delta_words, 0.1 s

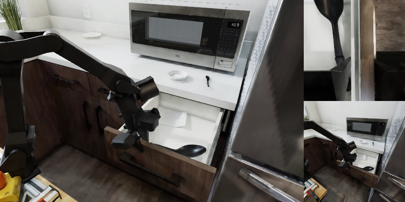R -18 461 449, 33 92 -19, -46 -2 -89, 31. Camera 391, 1 53 85, 100 -2 0

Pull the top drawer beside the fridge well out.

R left 15 down 1 near 27 tipnear 1 close 3
